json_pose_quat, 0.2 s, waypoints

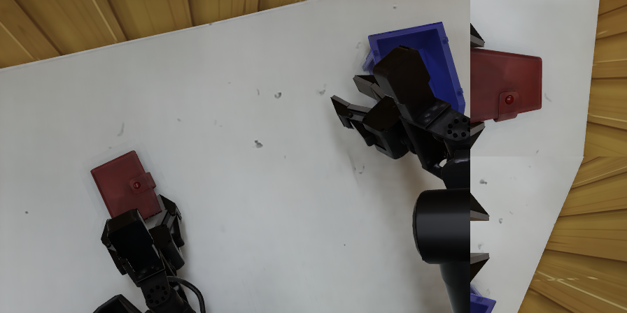R 392 -261 170, 63 33 -70, 48 -88 3, 35. L 318 82 37, 74 17 -65, 22 -98 0, 78. Camera 203 -48 954, 18 -4 -98, -23 -97 0
{"right": {"position": [0.392, -0.261, 0.170], "rotation": [0.084, -0.892, -0.233, -0.378], "gripper": 0.035}, "left": {"position": [0.318, 0.082, 0.037], "rotation": [0.047, -0.901, -0.102, -0.418], "gripper": 0.078}}

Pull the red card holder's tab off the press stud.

{"right": {"position": [0.376, -0.247, 0.158], "rotation": [0.087, -0.892, -0.258, -0.360]}, "left": {"position": [0.317, 0.060, 0.040], "rotation": [0.030, -0.903, -0.059, -0.425], "gripper": 0.066}}
